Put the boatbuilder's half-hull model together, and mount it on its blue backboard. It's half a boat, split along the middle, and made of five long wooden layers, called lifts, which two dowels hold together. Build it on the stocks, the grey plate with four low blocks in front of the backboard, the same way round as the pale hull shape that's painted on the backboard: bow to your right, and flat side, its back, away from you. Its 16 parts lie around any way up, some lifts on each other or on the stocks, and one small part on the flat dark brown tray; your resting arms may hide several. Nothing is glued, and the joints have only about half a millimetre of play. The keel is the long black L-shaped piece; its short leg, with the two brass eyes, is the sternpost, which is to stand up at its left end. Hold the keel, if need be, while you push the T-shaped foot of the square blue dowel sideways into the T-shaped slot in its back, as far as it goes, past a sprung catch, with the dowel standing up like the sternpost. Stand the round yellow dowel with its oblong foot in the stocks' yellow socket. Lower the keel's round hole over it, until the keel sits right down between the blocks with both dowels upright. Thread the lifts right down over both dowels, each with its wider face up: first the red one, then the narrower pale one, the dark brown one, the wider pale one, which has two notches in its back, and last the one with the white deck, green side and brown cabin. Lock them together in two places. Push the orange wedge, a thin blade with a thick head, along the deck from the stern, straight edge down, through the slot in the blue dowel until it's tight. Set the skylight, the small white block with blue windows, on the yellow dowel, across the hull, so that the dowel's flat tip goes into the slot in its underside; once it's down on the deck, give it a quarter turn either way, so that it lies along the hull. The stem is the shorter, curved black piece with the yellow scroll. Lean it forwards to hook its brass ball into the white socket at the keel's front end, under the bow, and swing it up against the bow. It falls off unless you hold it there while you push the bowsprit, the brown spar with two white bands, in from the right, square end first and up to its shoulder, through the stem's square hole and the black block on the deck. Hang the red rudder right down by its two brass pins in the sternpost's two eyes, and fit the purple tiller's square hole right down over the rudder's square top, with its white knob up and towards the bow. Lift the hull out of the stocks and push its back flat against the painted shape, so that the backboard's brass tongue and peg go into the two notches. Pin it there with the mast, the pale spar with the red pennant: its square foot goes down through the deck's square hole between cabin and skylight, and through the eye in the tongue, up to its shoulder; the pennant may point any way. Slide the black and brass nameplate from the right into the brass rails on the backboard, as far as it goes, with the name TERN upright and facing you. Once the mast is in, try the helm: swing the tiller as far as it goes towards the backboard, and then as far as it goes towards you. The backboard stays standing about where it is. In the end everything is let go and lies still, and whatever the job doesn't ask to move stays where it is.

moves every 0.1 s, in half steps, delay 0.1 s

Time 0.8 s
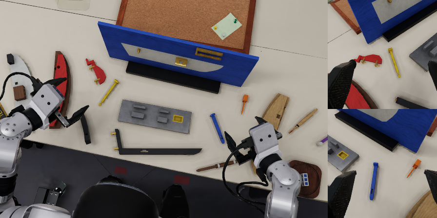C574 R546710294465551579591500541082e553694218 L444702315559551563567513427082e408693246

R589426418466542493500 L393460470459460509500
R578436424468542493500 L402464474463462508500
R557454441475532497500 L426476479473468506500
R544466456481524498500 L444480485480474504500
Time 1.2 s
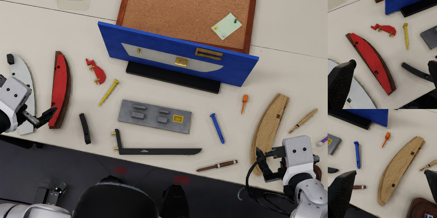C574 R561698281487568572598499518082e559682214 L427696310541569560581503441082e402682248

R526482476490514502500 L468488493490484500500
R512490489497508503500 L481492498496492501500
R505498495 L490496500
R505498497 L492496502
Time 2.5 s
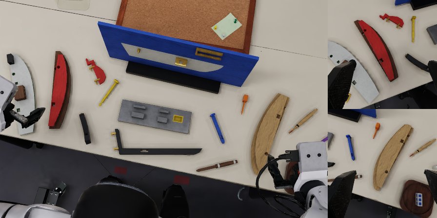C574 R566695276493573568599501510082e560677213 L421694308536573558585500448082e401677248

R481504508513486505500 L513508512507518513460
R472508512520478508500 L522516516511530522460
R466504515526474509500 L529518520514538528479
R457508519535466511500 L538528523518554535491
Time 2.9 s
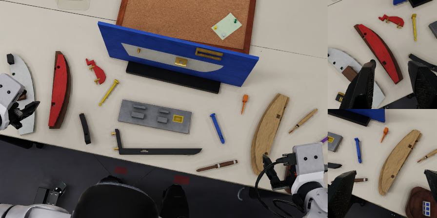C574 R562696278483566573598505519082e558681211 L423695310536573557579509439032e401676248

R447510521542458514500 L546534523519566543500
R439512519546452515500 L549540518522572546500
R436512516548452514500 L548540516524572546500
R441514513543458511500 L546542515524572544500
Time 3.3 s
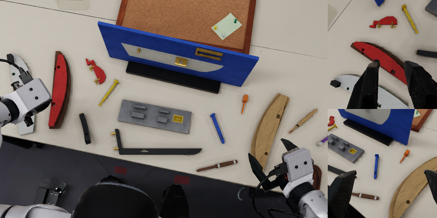C574 R553698281459543580590507543082e553690208 L431701314538576552545534417028e401674248

R445512510539462510500 L542542516526574544500
R457508507528472506500 L538538516528572543500
R466508505520478506500 L537540512528572543500
R478506503511486502500 L537540511528574543500
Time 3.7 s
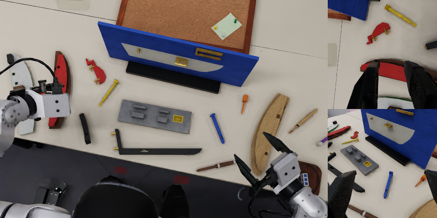C574 R545699283441522578580502560082e549697209 L438707316539579548496553416028e401672252

R488504501504492501500 L535542509525574542500
R492502500e503494493 L532542505521574542500
R492500502e503492493 L533544501519572543500
R492498500 L531542500520572545500
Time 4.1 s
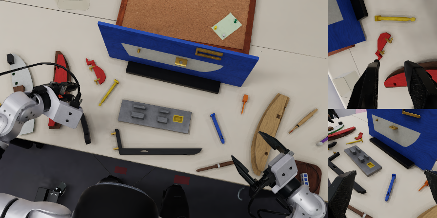C574 R544700283438521576577500564082e548698210 L444713319539581544448559438028e404674258

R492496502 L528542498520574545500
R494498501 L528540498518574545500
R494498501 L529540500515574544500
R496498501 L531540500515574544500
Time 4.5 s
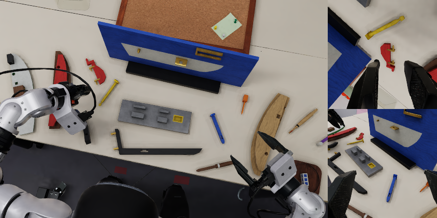C574 R543700283437520575577501564082e549697209 L448719320535585539414545477028e408677265

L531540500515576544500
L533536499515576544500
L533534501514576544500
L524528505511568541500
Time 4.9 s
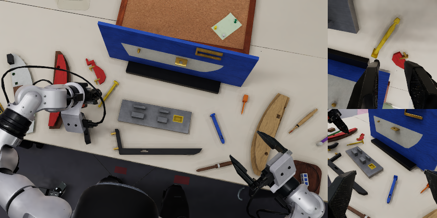C574 R543700283437520575577500564082e549697209 L454725321529590533405522523028e414678273

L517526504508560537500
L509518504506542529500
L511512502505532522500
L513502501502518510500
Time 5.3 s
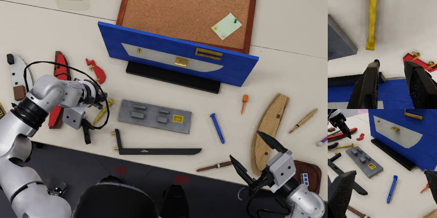C574 R543700283437520575576500564082e549697209 L455729322520593530415502553028e420677278

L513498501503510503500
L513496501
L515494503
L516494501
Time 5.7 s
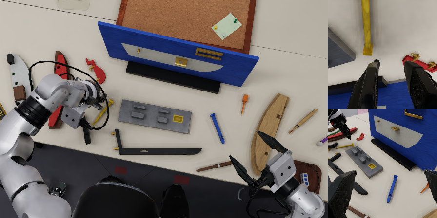C574 R543700283437520575577500564082e549697209 L455729322517594529417498556028e421677279

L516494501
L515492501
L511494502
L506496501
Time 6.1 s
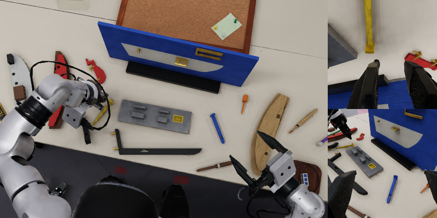C574 R543700283437520575577500564082e549697209 L456729322518594530418498557028e421677279

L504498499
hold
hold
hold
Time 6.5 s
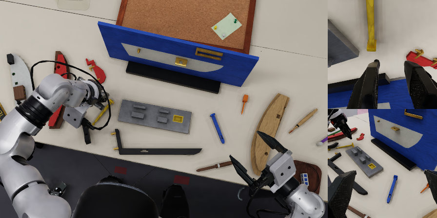C574 R543700283437520575577500564082e549697209 L457729322519594530418498558028e422676280

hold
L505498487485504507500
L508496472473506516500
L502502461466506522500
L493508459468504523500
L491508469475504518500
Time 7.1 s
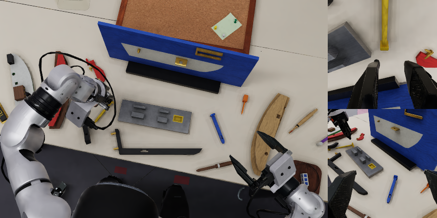C574 R543700283437520575577500564082e549697209 L460727319513598517421500562028e427674284

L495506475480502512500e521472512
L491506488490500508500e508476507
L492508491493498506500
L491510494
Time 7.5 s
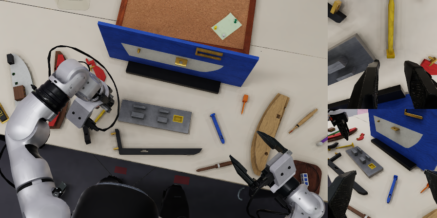C574 R543700283437520575577500564082e549697209 L460727315507599508423500564028e431671286

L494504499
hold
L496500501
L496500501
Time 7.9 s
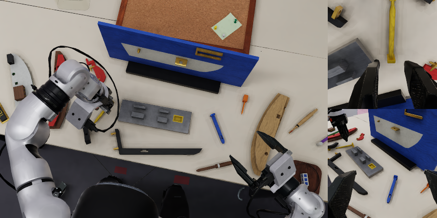C574 R543700283437520575577500564082e549697209 L459728315506600507423501563028e431671286

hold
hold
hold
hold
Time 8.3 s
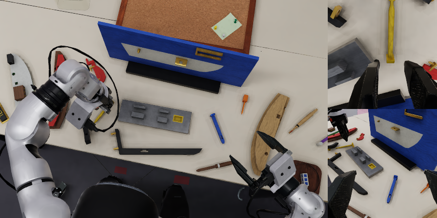C574 R543700283437520575577500564082e549697209 L459728315506600507422500563028e431671286

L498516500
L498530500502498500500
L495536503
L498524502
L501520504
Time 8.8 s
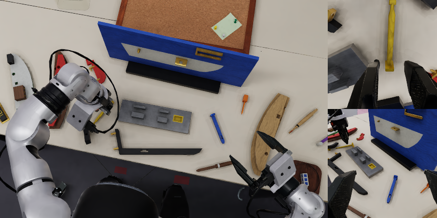C574 R543700283437520575577500564082e549697209 L458732315506600507421500561028e431673285

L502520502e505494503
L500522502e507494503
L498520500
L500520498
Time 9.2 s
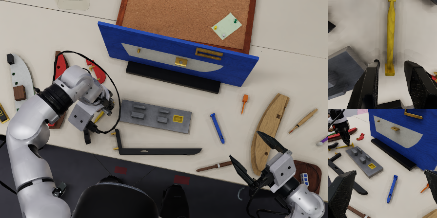C574 R543700283437520575577500564082e549697209 L459735315506599508422499562028e431672286

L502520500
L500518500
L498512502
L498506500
